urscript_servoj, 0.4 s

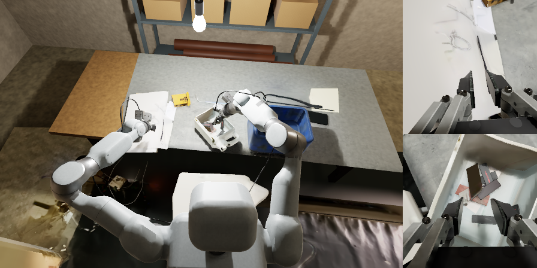R joints 47 82 -115 49 104 -30 -43, 699 -10 133, 20 39 -90, 85 -52 -4, 41. L joints -52 -30 98 -90 -120 31 -21, 650 351 139, 58 -6 -81, -9 -100 0, 18. Camera -115 38 1240, 55 2 -84, 3 -100 -1
servoj([0.8268, 1.4265, -2.0113, 0.8588, 1.8230, -0.5287, -0.7449]) # right
rq_move(152) # right
servoj([-0.9026, -0.5287, 1.7096, -1.5781, -2.0894, 0.5435, -0.3703]) # left
rq_move(210) # left

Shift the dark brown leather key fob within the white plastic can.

servoj([0.7756, 1.4550, -2.0132, 0.8096, 1.8030, -0.4831, -0.7497]) # right
rq_move(149) # right
rq_move(208) # left
